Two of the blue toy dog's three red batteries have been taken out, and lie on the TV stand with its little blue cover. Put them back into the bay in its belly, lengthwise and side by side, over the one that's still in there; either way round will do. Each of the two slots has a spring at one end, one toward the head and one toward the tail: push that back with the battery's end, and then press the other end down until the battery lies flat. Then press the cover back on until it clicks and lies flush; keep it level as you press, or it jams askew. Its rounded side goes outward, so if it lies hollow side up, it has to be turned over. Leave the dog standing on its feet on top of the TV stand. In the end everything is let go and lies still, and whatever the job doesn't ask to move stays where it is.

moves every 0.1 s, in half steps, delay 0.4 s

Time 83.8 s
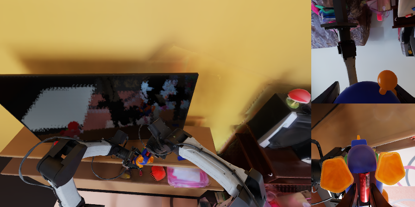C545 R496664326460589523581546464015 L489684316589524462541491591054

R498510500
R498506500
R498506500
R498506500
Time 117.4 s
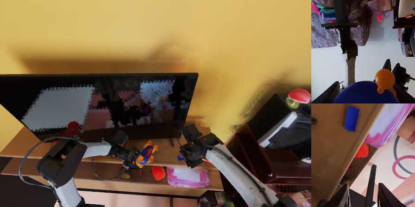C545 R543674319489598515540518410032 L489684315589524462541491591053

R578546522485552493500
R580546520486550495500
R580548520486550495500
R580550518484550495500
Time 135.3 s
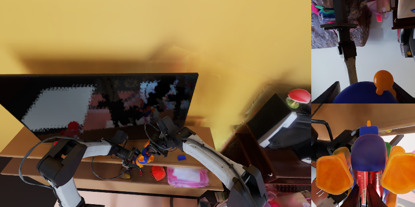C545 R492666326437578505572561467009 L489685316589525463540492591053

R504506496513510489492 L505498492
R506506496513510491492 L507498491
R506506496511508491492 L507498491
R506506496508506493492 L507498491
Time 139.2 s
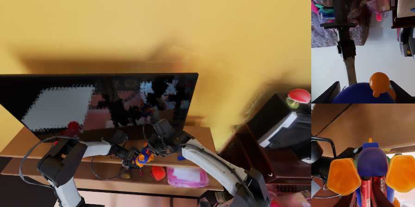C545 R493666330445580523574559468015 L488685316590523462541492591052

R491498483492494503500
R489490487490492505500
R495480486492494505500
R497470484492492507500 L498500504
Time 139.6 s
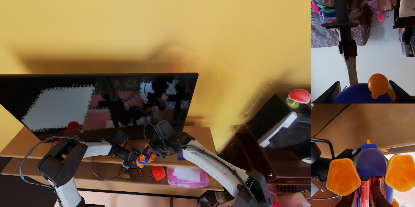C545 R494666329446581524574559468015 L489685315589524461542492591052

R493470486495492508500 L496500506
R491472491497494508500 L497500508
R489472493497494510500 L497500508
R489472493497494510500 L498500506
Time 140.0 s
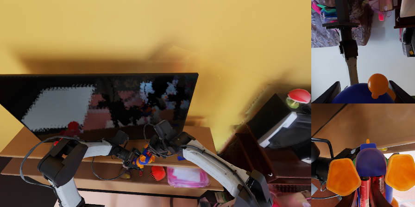C545 R494666328447582522575558467015 L489685315589524461542491590052

R489472493497494510500 L498500504
R489472491497494510500 L498500504
R487476491499494510500 L498500504
R485478493501494510500 L498502504
R487480493501494508500 L498502504
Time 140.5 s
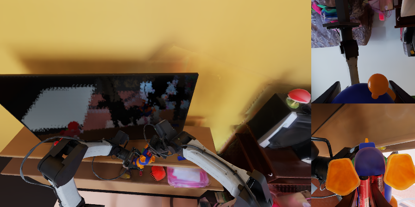C545 R495666328447582521575557467015 L489685315589524460543491590052

R490482495500494506500 L498504502
R494484498502496506500 L498506502
R496488500 L498508502
R498492500 L498508500
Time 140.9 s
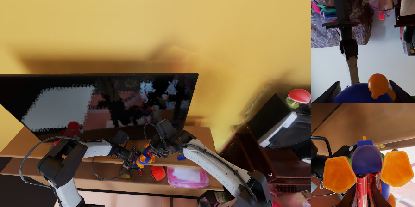C545 R495665327446582519575557466015 L489684315589523461542490590052

R498496502 L500508500
L500508500
L500508500
L500508500
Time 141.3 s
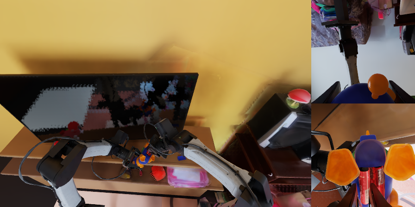C545 R494664326444581518574559467015 L489683315589523461542490590052

L500508500
L500506498
L500506498
L500504498
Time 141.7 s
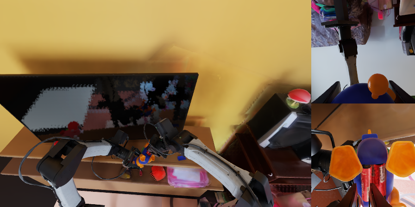C545 R494663326443580519574559468015 L489684315589523461542491590052

R504504498
R504504498
R504504498
R502504498
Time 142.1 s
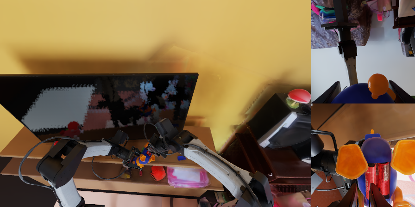C545 R493663327443580519573560468015 L489684316589524462541491591052

R502504498
R502498498
R502490500
R504492498500498494500
R504492500501494492500
R506496502501492490500
R506502504501490490500
R502512506501492492500
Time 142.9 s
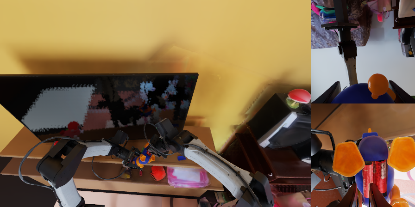C545 R494663326444581518574559468015 L489684315589525462541491591052

R499522510502496494500
R499528510
R499536510
R501540508498500494500
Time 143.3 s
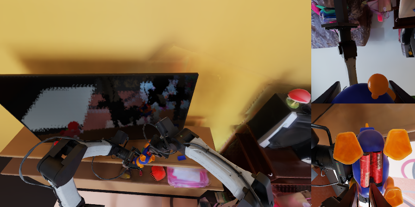C545 R495662324446583516577556471015 L489685315589524462541492591052

R502546504495502492500
R504548504495502492500
R504544504495502492500
R504538502493502492500
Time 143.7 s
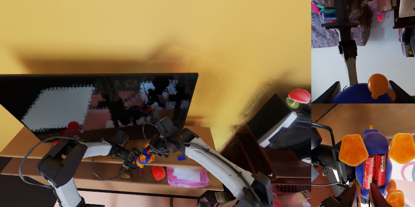C545 R495662325445582517577558473015 L489684315589524461541492591052

R502532504495502492500
R502532504495502492500
R502532504496502494500
R502530502496500494500
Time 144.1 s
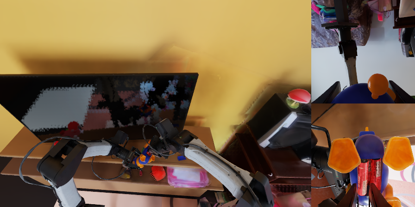C545 R495664325445582517578557473015 L489684315589524461541492591052

R502526500494500494500
R502516502
R502510502
R502506500
R502504500 L500496500
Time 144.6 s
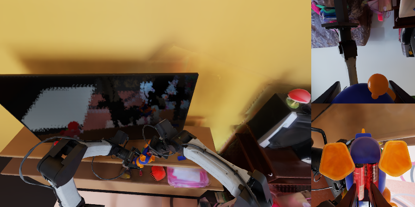C545 R495666326447583516578556472015 L489685315589524461542492591052

R502504500 L500496500
R502504500 L500494500
L502494498
L502494498
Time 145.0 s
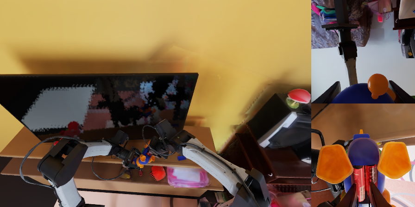C545 R495667326447583515579555472015 L489685315589525462541492591052

L500494500
R502492500 L500494500
R502480500 L500494500
R500468502 L500494498
R494456504 L500496500
R494460504506500504500
R490468505506500506500
R490470507508500505500 L500504502
R490470505508500505500 L500504502
R490470505506500506500 L500504502
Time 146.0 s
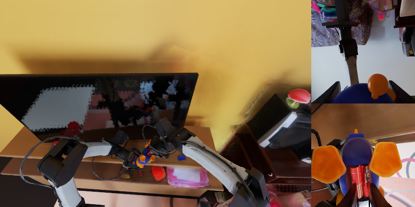C545 R496666325450585513580552470015 L489684315589523461542492590052

R490470505506500506500 L500504502
R490474505506500506500 L500504502
R494480502504500506500 L500504502
R496486500
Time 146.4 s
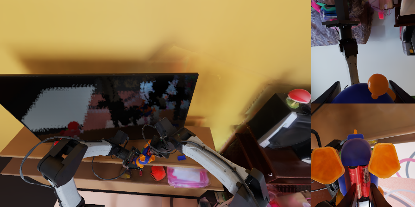C545 R497666325450586513580552470015 L489684315589522461542492590052

R496486500
R496488500
R496488500
R498490500
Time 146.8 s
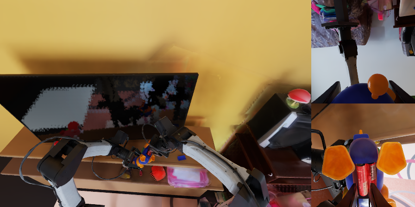C545 R496664326449585514580553471015 L489684315589524461542491590052

R498492498
R498496498
hold
hold
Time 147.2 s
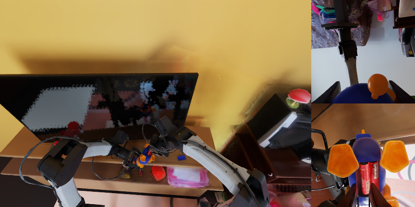C545 R496663326448584515579554471015 L489685315589524462541491591052

hold
hold
R502506500500500498494
R504512502500500498494
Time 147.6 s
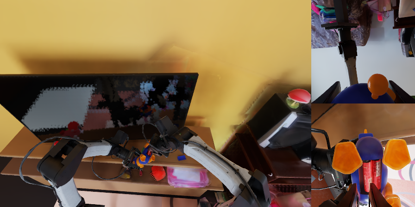C545 R496663326448584516579554471015 L489685315589524462541491591052

R504518502
R508524501
R510532497
R512542495496500494500
R512544493496500494500
R514544493494500494500
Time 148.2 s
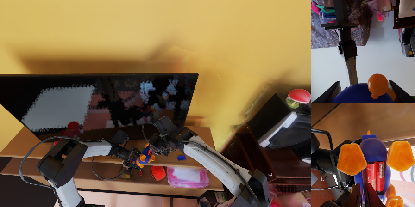C545 R495662327446583518578556472007 L489685315589524462541492591052

R514538493494500494500
R514536493496498494500
R512538493496498494500
R511538491496498494500
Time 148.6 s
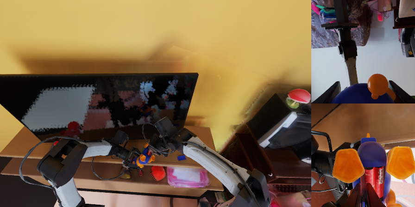C545 R495665327446583518578556472007 L489685315589524462541492591052

R513536491496498494500
R514534493494500494500 L500496500
R514534493494500494500 L500496500
R512532493493498492500 L500496500
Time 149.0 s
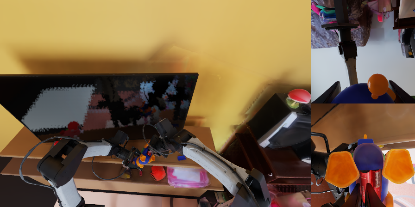C545 R495666328446582518578557472007 L489685315589525462541492591052

R512532493493498492500 L500496500
R512532493493498492500 L500494500
R510528493494500494500 L500494500
R508522495496500494500 L502494500
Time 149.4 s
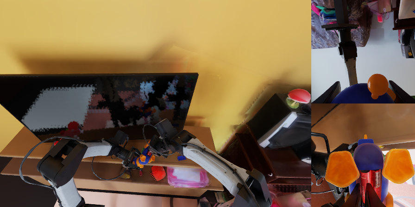C545 R495666327446582519577557473007 L489685315589525462541492591052

R508520495496500494500 L502492500
R506518496496500494500 L502492500
R506518496496500496500 L502492502
R504516496 L502492500
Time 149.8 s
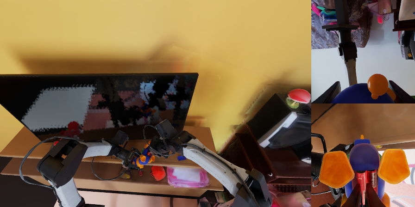C545 R495668327446582518578557473007 L489686315589526462541493591052

R504514496 L502492500502502494490
R502512496 L502490500502502494490
R502512496 L502490500502502494490
R502512496 L502490500502502494490
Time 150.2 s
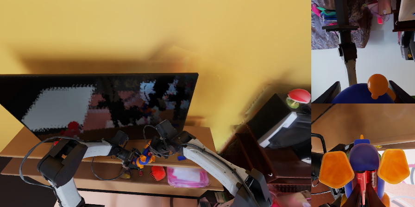C545 R496668327446582518578557473007 L489686315589527462541493591052

R502512496 L502490500502502494490
R502510496 L502490500500502494490
R502512496 L502490498
R502512496 L502490498
R502512498 L502490498
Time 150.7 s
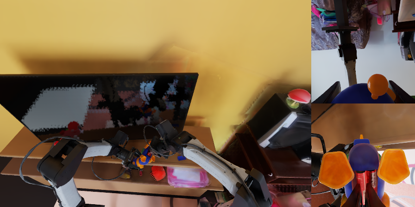C545 R496668327446582518578557473007 L489686315589527462541493591052

R502512498 L500492498
R502512498 L500494500
R502512498 L500494500
R502514498 L500494500
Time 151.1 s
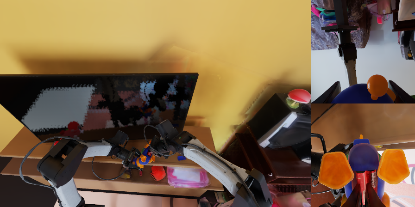C545 R496668327446582518577557473007 L489686315589526462541492591052

R502512498 L500496500
R502514498 L500496500
R502514498 L500496500
R504514498 L500496500
R504514498 L500496500
R504514498 L502496500
R504514498 L502496500
R500492500 L500496500
R496470502 L500496500
R524438494500498494500
R551416490504498496500 L500504506
R558426494516482499509 L499514508503496510490
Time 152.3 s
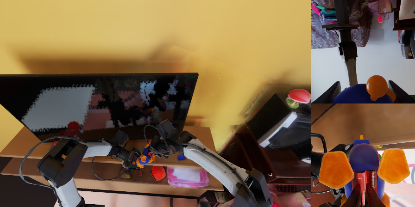C545 R496668327445582517577557473007 L489685315589525461541493591051

R544424503531466508509 L497528508501492518490
R534434499537452511513 L494538506497490520490
R531454492537444511509 L494540504498490522490
R533472488535442509513 L494538502497492520490
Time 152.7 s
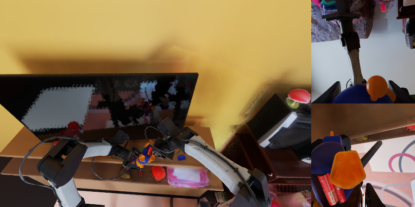C545 R503668322455589507583545468009 L490680314589517458544488589051

R537482485533440510509 L494536500495494518490
R538484493535440511510 L496528498497494514490
R538486499535440513506 L498520500499496508490
R539490507537438515507 L498512500
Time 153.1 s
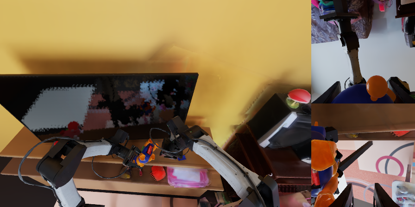C545 R512667321455589505589545488026 L490680315590518460543487589051

R541492513537438517500
R542496521540438521500
R540502527542440523500
R541510533542440523500
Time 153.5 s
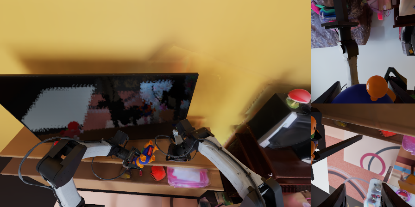C545 R522673318455589497588544517040 L489684315589524462541491591051

R541514537542440523500
R541512543546442527500
R540512547548444529500
R540512549550446528500
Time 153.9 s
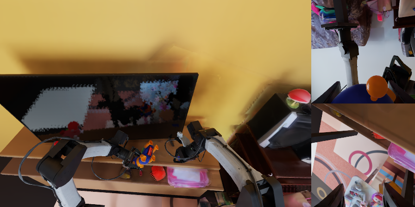C545 R531677319451587495579546540042 L489684315589524462541491591051

R538512551554448528500
R536512553556452528500
R534510556558454530500
R532510556558454528500
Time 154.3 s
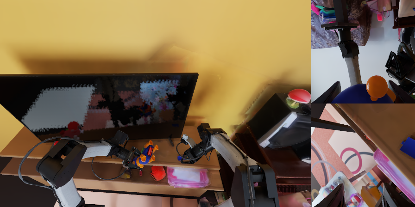C545 R542685323444582492559547565042 L489684315589524462541491591051

R531510560562456527500
R525506566566458525500
R521500571566460525500
R513488565555472518500
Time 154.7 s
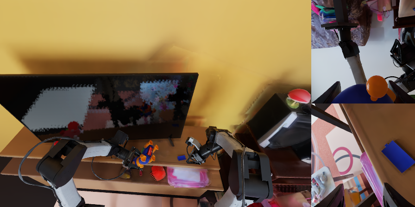C545 R550693326435576491538543582042 L489684315589524462541491591051

R503490564553472516500
R495490563549474514500
R495494563547476515500
R492492559543480513500
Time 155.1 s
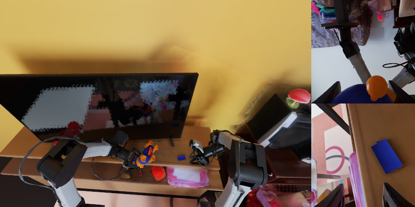C545 R553698328429569491519532593042 L489684315589524462541491591051

R492488557539482511500
R492486557537484509500
R492486555535486509500
R490486553533486510500
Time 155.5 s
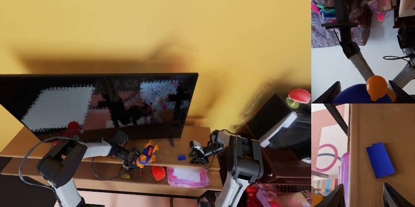C545 R553702330425565490503519598042 L489684315589524462541491591051

R490486551531488510500
R491480547527492508500
R493476545523496506500
R493474545520500505500
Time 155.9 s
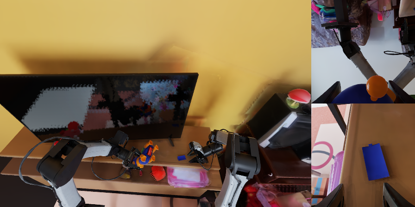C545 R553704332423563489496512599042 L489684315589524462541491591051

R493474543518500503500
R493474541516502503500
R495478534514502503500
R498484522510502501500
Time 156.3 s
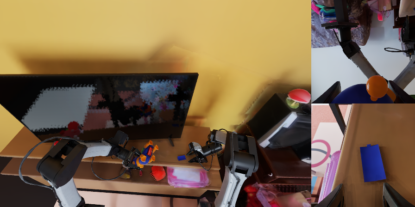C545 R552705333422562489491507599042 L489684315589524462541491591051

R499488514508502499500
R501492508
R500492504
R502492502
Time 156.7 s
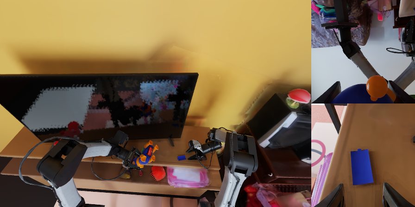C545 R551703337421561492491501600042 L489684315589524462541491591051

R502492502
R500496500
hold
hold
